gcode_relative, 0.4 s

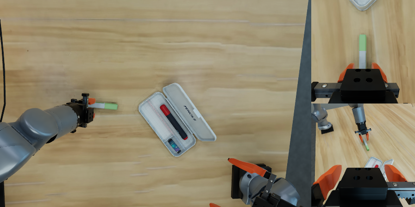R 123 -201 294, 27 71 -65, 92 -39 -4, 91. L 249 88 48, 6 -32 -95, -99 10 -9, 34. Camera 341 -15 734, -12 -11 -99, 0 -99 11

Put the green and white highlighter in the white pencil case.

T2 G91 G1 X3.4 Y-8.5 Z-22.3 A0.0 B0.0 C-0.5 S34.7
